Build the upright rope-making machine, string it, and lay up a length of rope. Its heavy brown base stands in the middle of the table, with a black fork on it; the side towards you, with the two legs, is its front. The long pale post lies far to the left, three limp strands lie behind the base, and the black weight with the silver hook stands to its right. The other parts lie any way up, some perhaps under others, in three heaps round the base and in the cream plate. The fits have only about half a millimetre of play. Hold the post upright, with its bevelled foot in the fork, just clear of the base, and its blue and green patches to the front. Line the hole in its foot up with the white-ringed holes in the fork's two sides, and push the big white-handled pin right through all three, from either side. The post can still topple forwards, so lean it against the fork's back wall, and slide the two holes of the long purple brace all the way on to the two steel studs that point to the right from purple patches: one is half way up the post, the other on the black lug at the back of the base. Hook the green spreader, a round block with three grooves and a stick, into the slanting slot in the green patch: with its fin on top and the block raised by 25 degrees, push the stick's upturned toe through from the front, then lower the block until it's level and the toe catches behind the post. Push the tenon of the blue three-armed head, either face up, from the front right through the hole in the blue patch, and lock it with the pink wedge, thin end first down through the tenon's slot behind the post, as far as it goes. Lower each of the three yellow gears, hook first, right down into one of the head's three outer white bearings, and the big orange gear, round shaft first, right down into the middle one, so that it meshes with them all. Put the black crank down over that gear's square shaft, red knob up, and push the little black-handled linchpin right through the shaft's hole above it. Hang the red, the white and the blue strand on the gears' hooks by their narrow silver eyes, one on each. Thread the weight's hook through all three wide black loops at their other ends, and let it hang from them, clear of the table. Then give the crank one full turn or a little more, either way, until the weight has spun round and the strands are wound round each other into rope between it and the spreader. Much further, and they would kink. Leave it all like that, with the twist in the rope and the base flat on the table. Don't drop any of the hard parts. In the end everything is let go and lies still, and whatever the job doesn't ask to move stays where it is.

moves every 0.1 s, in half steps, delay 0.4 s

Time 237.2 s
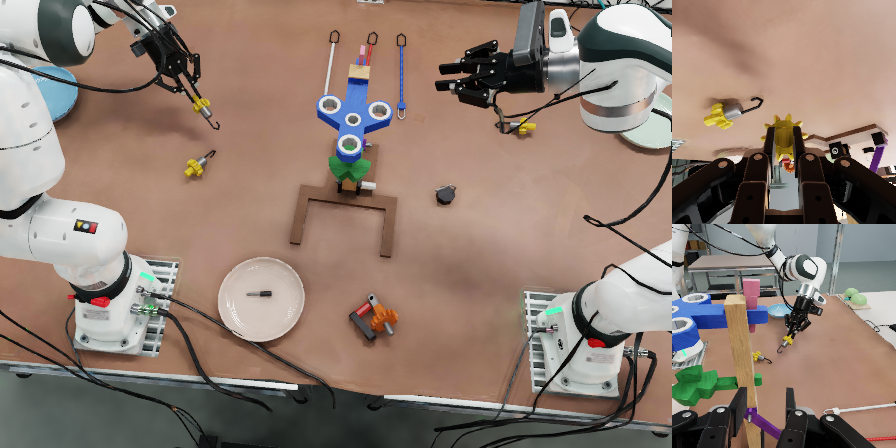C567 R545682394416547526526494596037e650626275 L416758444542578453579494561018e384635378

R470462436558518434500 L557378446544500529490
R464456436558518434500e402626380 L553378446544500529490
R458450433558518434500e399630396 L553378448546500529490
R453446427558518436500 L549378449548500529490
R449442423558518436500 L547380451548502529490
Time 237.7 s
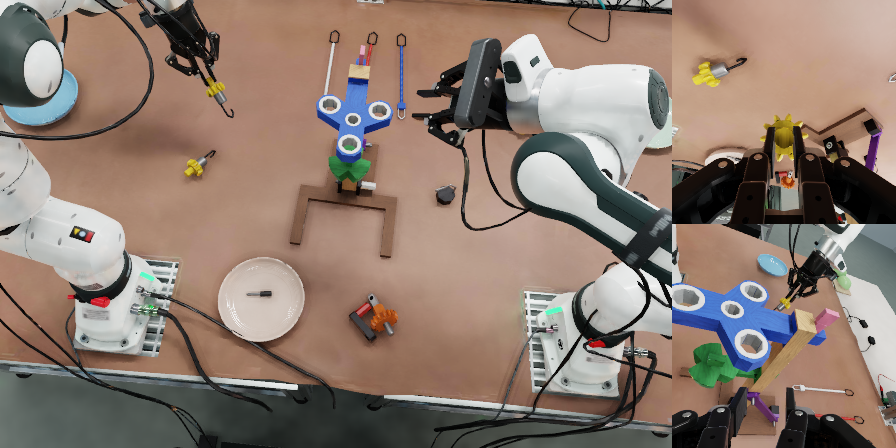C567 R534674374439563548519453586037e646641252 L430733437525592471581496558018e385621351

R449446429553518444500 L547382451548502529490
R452450439545516453500 L547382451546502529490
R470460468532514470500 L545382447544502531490
R486470495521512483500 L547380445544504531490
R499478512511510491500 L551376447542504531490
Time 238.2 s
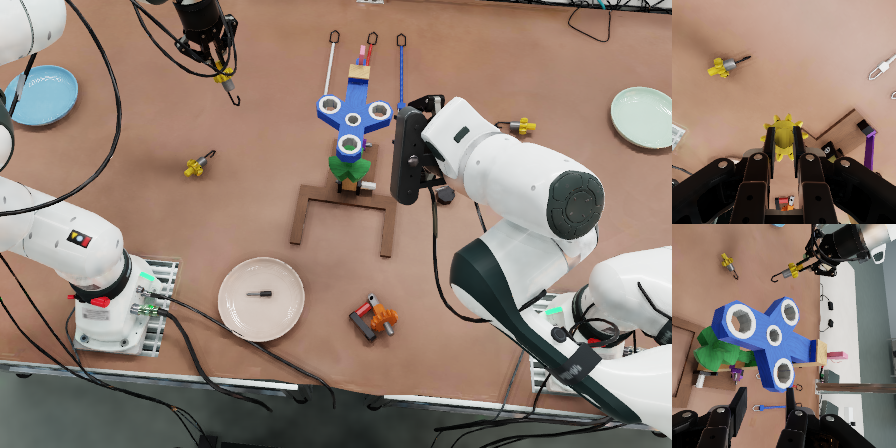C567 R524667357467561572498423564037e634660236 L440709428505600498583498556018e381617327

R505484518508508495500 L557374446540504529490
R505486516506508496500 L563376444536504526490
R503486512506506496500 L568378443532504524490
R501488508504506498500 L574386441521504517490
R496492504 L580392439513504509490e535500510
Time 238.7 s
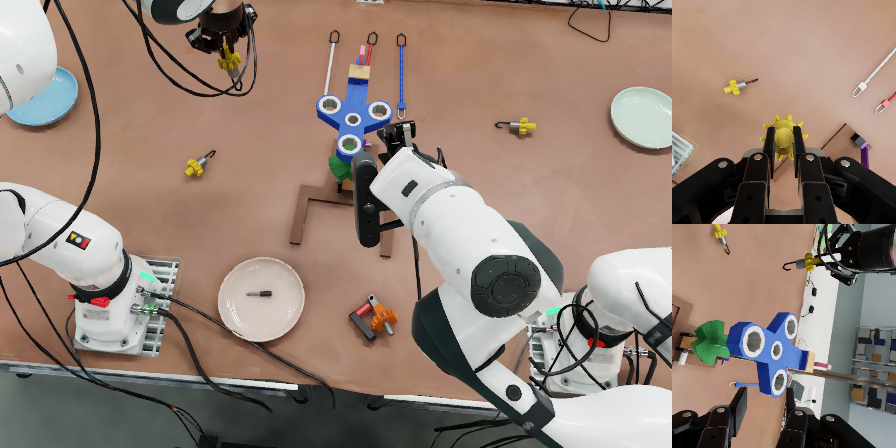C567 R519664351476556580490417555037e627668233 L448688418485596523584500555018e379618312

R496498502 L579410449506504504490e536496524
R496502500 L576426461
R496504500 L582438467
R496506498 L594444464
R496506498 L613446457494502500490
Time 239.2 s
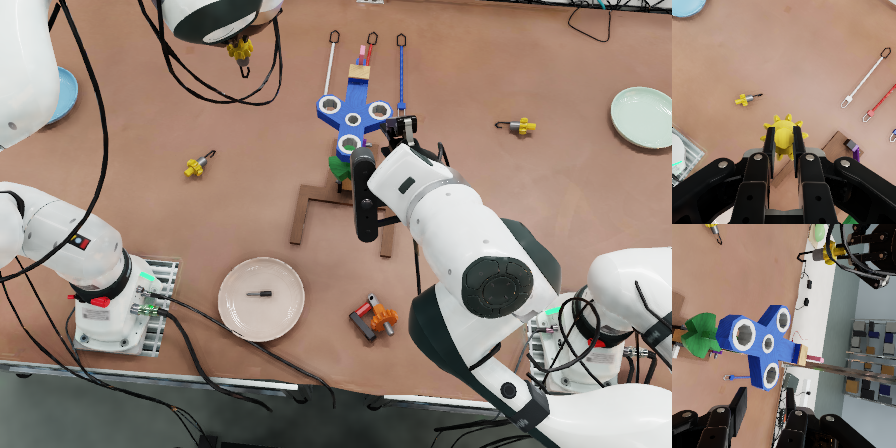C567 R520662353479554582491416553037e626668233 L459666404474588539584501554018e381619307

R498504500 L629444448492504501490
R498502500 L643452445492504499490
L651458444490504497490
L639480455488504495490
L630500462484504493490
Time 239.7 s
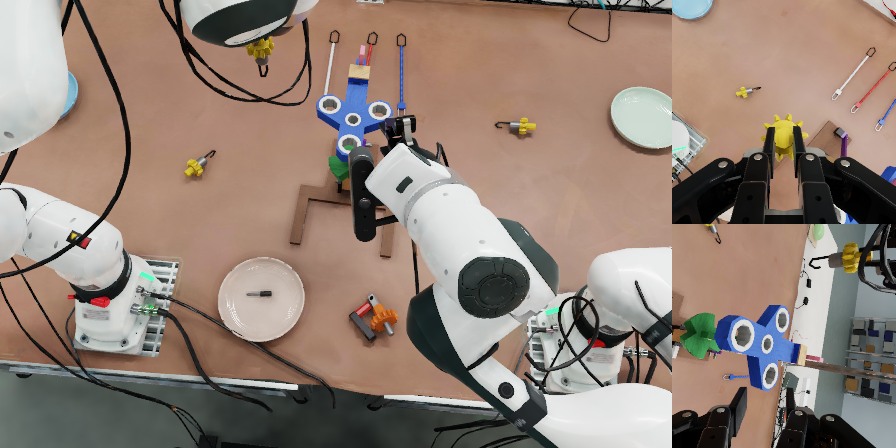C567 R520662353480554582491416553037e625668233 L471652393472586543584500555018e387619312

L599534480480506493490
L570558491482506495490
L542550499486506497490
L524530500492506497490
L520514495496506496490
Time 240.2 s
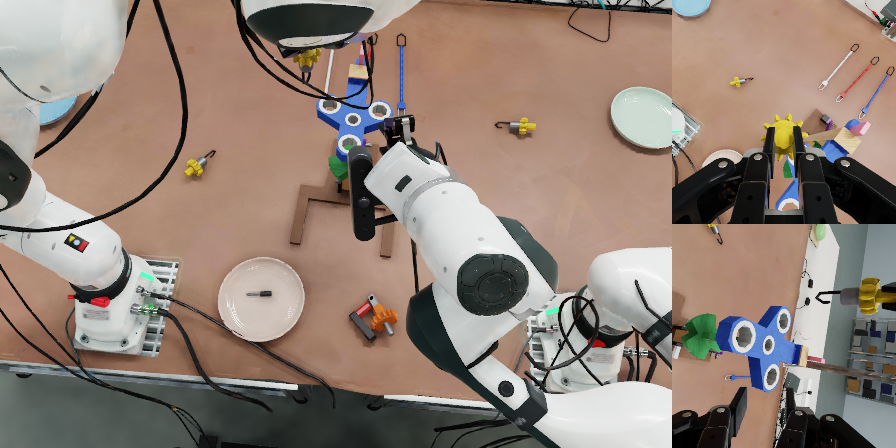C567 R520663353480554581491416554037e625668233 L490644381471584545583499555018e400620332

L518510493496506496490
L518510493496506496490
L516510495496506496490
L514510497496506498490
L510510497496504498490
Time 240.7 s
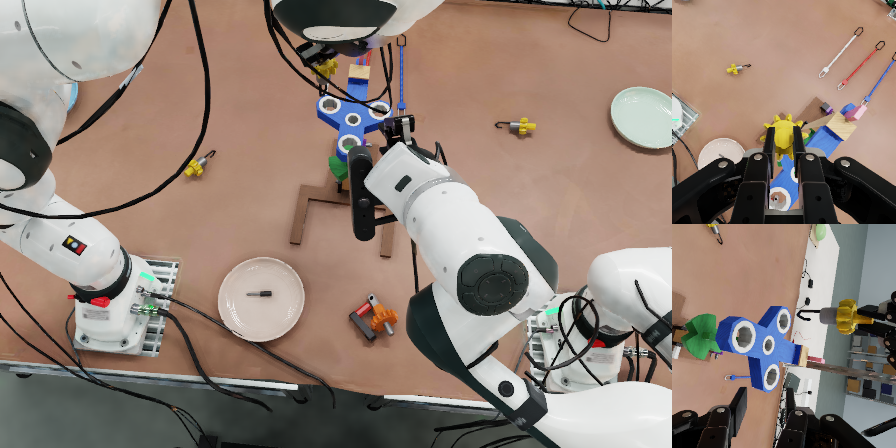C567 R520663353480554581491416554037e625668233 L495650382471587540583501556018e405622338

L504510498494504500490
L502508498
L500504500
hold
hold
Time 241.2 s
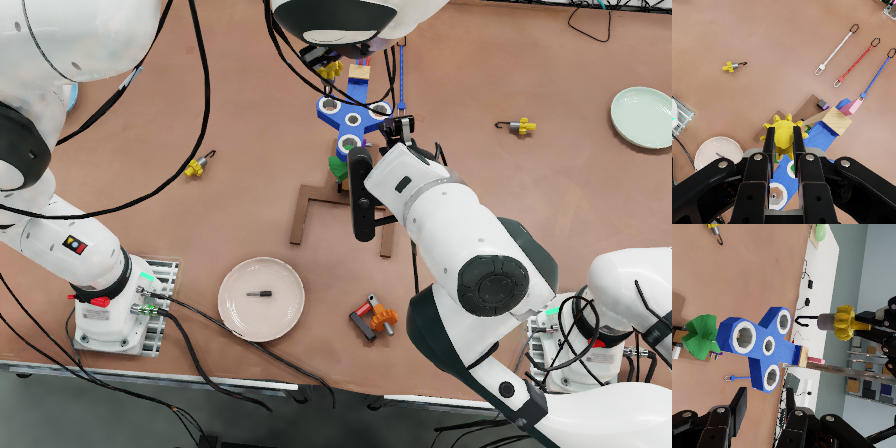C567 R520662353479554581490416553037e625668233 L497651381474588541584500554018e405622338

hold
hold
hold
hold
L504506500500500502490
